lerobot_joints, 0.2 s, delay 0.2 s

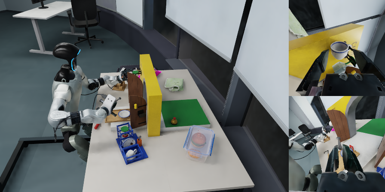R joints -4 -84 0 -14 91 16 46, 272 -137 202, 43 89 -16, 80 -46 -38, 8. L joints -29 26 36 31 -83 38 -38, 392 281 161, 89 -16 43, -46 -14 88, 61. Camera 367 -1108 909, 6 82 -57, 100 -8 0
{"right_j1.pos": -4.4, "right_j2.pos": -84.4, "right_j3.pos": 0.4, "right_j4.pos": -14.1, "right_j5.pos": 91.5, "right_j6.pos": 15.9, "right_j7.pos": 46.3, "right_grip.pos": 10, "left_j1.pos": -28.9, "left_j2.pos": 26.4, "left_j3.pos": 35.9, "left_j4.pos": 31.0, "left_j5.pos": -83.3, "left_j6.pos": 38.2, "left_j7.pos": -37.8, "left_grip.pos": 73}

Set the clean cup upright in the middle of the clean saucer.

{"right_j1.pos": -4.4, "right_j2.pos": -84.4, "right_j3.pos": 0.4, "right_j4.pos": -14.1, "right_j5.pos": 91.5, "right_j6.pos": 15.9, "right_j7.pos": 46.3, "right_grip.pos": 0, "left_j1.pos": -32.2, "left_j2.pos": 27.0, "left_j3.pos": 35.0, "left_j4.pos": 33.9, "left_j5.pos": -82.2, "left_j6.pos": 37.2, "left_j7.pos": -37.3, "left_grip.pos": 70}
